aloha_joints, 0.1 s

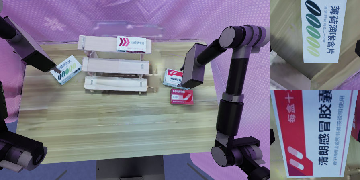R joints 125 -97 -88 -81 -8 117 105, 485 -260 61, -1 -1 -100, -96 27 1, 82. L joints -118 -102 107 -95 3 125 -149, 529 310 139, -1 1 -100, 75 66 0, 81. Camera 309 -3 595, 21 -5 -98, -4 -100 5
[-2.060, -1.773, 1.861, -1.649, 0.053, 2.188, -2.608, 0.99, 2.184, -1.685, -1.545, -1.412, -0.131, 2.039, 1.840, 0.99]

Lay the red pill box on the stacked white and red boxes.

[-2.060, -1.773, 1.861, -1.649, 0.053, 2.188, -2.608, 1.00, 2.154, -1.685, -1.559, -1.484, -0.129, 2.081, 1.827, 1.00]
